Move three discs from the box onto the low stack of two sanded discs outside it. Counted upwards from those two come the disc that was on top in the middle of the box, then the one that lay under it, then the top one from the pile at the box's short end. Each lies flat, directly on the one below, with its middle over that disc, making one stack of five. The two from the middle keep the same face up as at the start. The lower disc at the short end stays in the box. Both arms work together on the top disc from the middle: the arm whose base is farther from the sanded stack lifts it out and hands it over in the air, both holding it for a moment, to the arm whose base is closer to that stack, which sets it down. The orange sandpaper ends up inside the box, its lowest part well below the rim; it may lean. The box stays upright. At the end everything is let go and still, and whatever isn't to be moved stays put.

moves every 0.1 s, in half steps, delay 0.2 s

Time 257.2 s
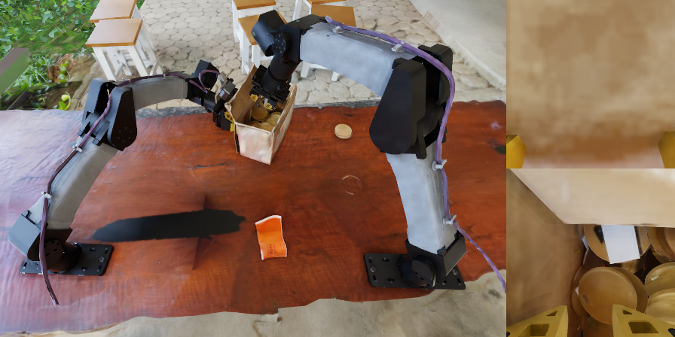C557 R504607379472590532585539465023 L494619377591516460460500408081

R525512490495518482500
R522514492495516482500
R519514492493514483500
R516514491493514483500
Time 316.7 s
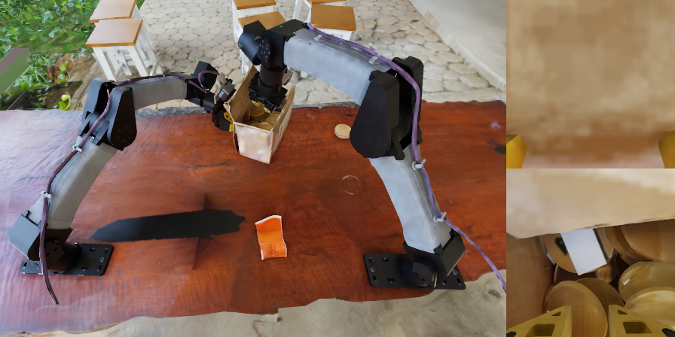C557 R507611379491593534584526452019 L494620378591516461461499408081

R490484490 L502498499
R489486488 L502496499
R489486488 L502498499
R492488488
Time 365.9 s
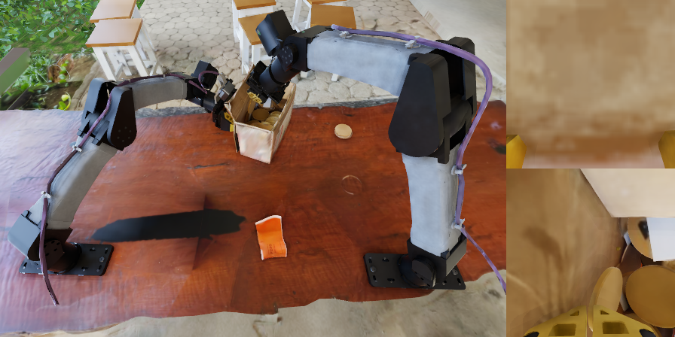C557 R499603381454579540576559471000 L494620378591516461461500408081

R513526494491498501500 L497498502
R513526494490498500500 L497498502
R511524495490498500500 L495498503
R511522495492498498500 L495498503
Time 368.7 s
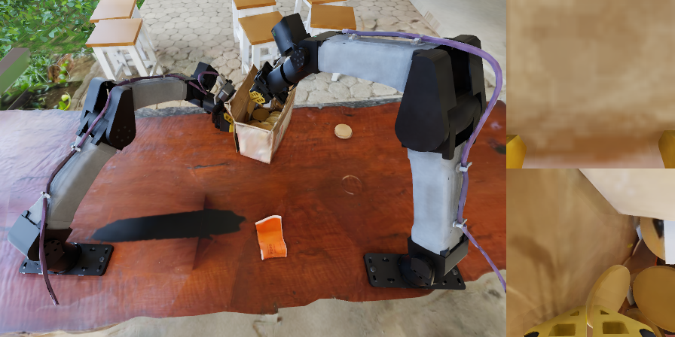C557 R499604381437572529567570475000 L494620377591515460460498408081

R500516500 L498498504
R500516500 L498498504
R500516500 L498498504
R500516500 L498498504
R500514500 L498498504
R500516500
R500516500
R500514500
R500512500
R500510500
R500510500
R500508500
R500506500
R500506500
R500504500
hold
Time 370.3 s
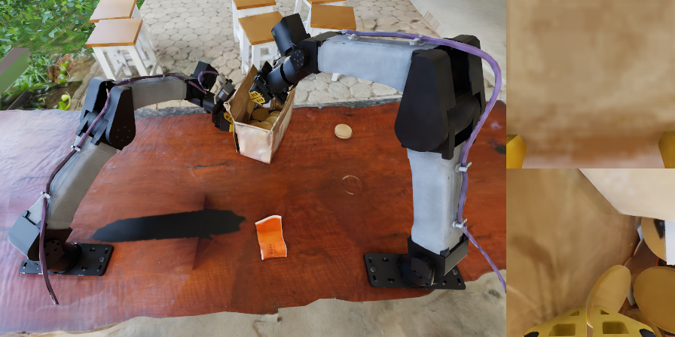C557 R498604381436571529567570476000 L494620377591516461461499408081

R498502501
R500500500
R500498500
hold
R502496499
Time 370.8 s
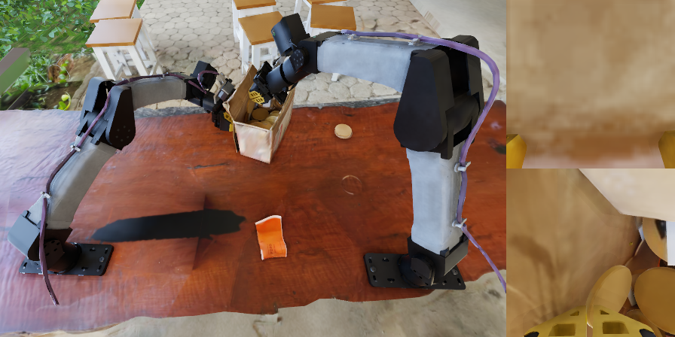C557 R498604381436571529567570476000 L493620378591516461461499408081

R502494499
R502494499
R502492499
R502490499
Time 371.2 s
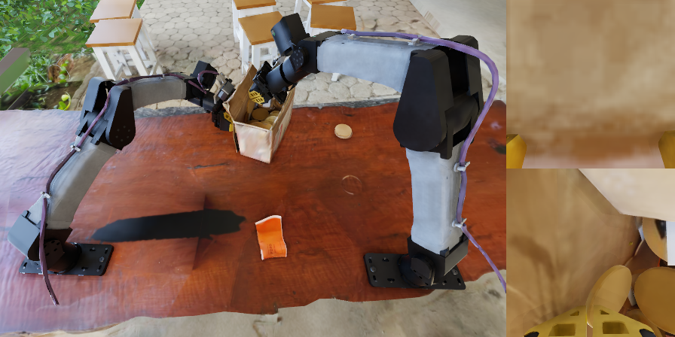C557 R498604381436571528567570476000 L493620378591516461461499408081

R503488501
R502488499
R502486499
R503484501
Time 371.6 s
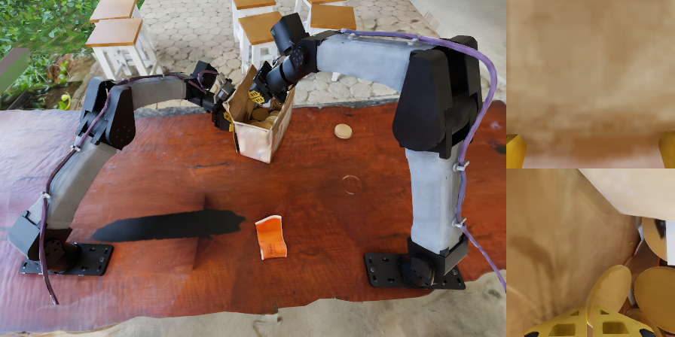C557 R498604381436572528567570475000 L493620378591516461461499408081

R504482499
R506480498499504496500
R508476497500504493500
R511474498500504493500
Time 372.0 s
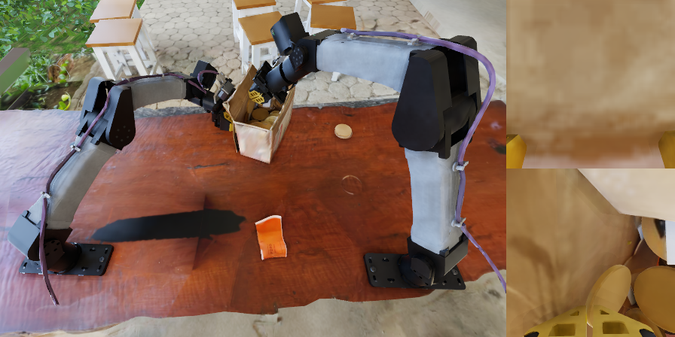C557 R498604381436572528567570475000 L494620378591516461461499408081

R512472496502504492500
R512468499503504493500
R512466499504504492500
R513464501504504492500
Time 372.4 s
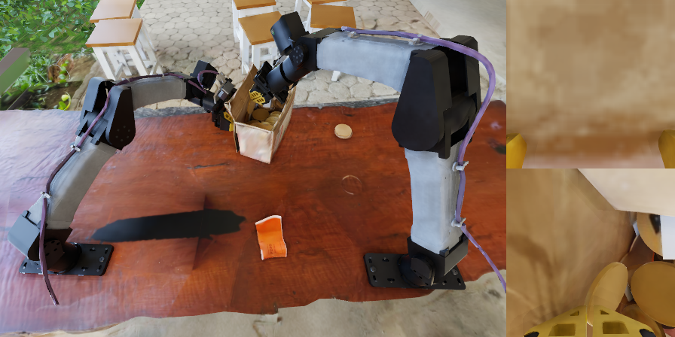C557 R499604380438573527568568473000 L494620378591516461461499408081

R516460501505504489500
R516456501506504488500
R517454503510504486500
R517454503510504486500
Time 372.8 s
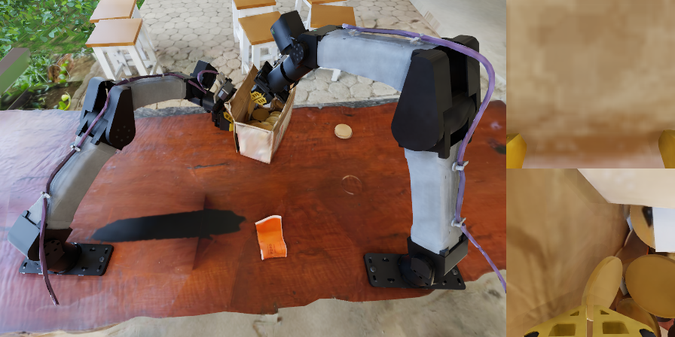C557 R500604379439575525570566473000 L494619378591515461461499408081

R517454503511504485500
R517454503511504485500
R518456502511506485500
R518456502511506485500
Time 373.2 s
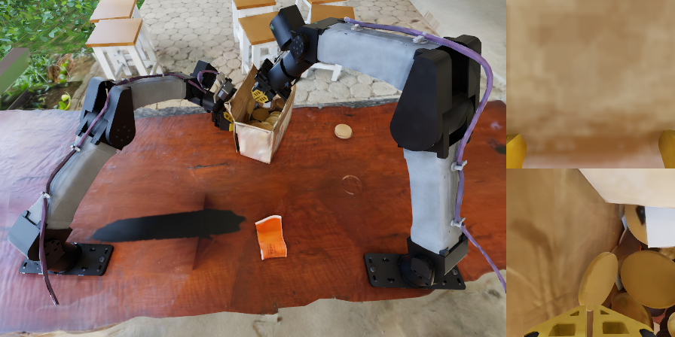C557 R501602379443578525574562473000 L494619378591515461461499408081

R517458503511504488500
R513456505509504492500
R510458508510504493500
R510462508509504496500
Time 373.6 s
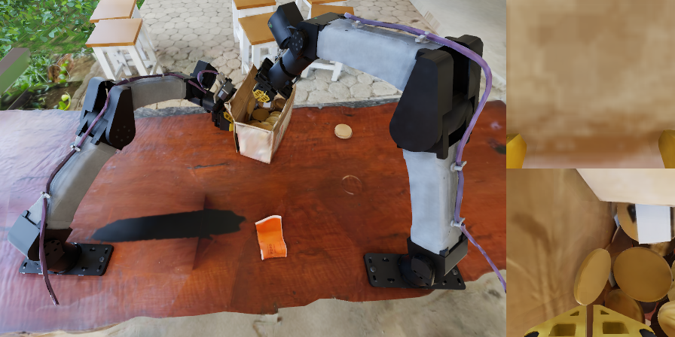C557 R502601378447581526577558474000 L494619378591515461461499408081

R509464506509506496500
R509464506509506496500
R506462505509504499500
R503466505507502500500
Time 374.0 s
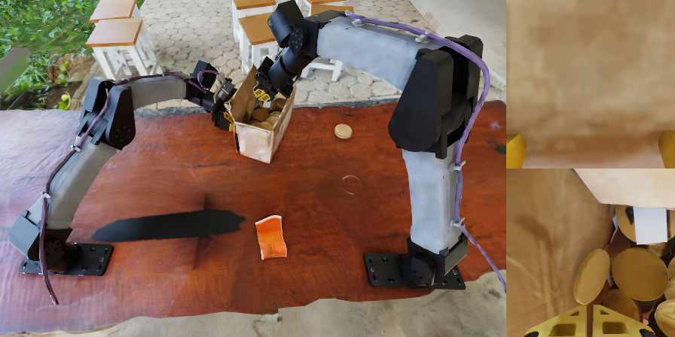C557 R503601378449582526578557474000 L494619378591515461461499408081

R503472501
R502480499
R502486499
R501484497
